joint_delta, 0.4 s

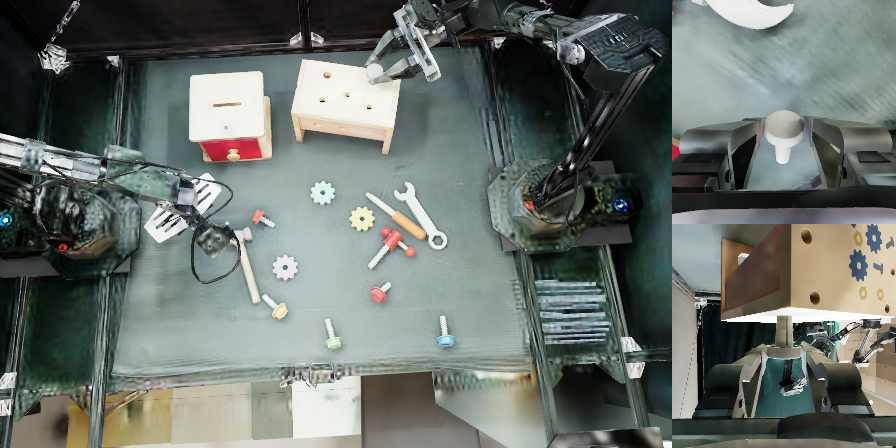R joints -67 11 27 77 74 -126, 252 -134 165, -31 89 -35, -94 -33 -1, 31. L joints -4 -9 47 6 58 40, 9 250 53, 10 10 -99, -66 75 1, 32. Camera -308 -23 995, 29 -2 -96, -6 -100 0

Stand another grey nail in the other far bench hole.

R501507507505503499469 L517485458495545520468
